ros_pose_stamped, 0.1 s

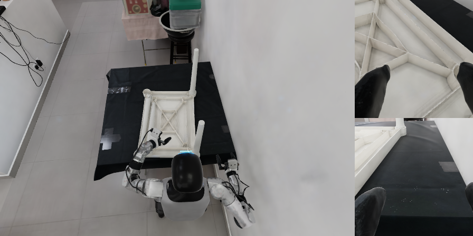R 209 -257 114, 98 9 -16, 9 -100 0, 74. L 342 95 159, 66 -61 -44, -62 -77 14, 63. Camera -186 40 1159, 55 -2 -84, -5 -100 -1
right_pose: {position: {x: 0.2085, y: -0.2569, z: 0.1144}, orientation: {x: -0.761, y: -0.035, z: -0.647, w: 0.027}}
right_gripper: {position: 0.0740}
left_pose: {position: {x: 0.3425, y: 0.0946, z: 0.1590}, orientation: {x: 0.811, y: -0.244, z: 0.477, w: 0.233}}
left_gripper: {position: 0.0630}

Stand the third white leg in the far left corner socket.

right_pose: {position: {x: 0.2086, y: -0.2569, z: 0.1146}, orientation: {x: -0.761, y: -0.035, z: -0.647, w: 0.028}}
right_gripper: {position: 0.0749}
left_pose: {position: {x: 0.3786, y: 0.1452, z: 0.1367}, orientation: {x: 0.876, y: -0.173, z: 0.416, w: 0.175}}
left_gripper: {position: 0.0634}
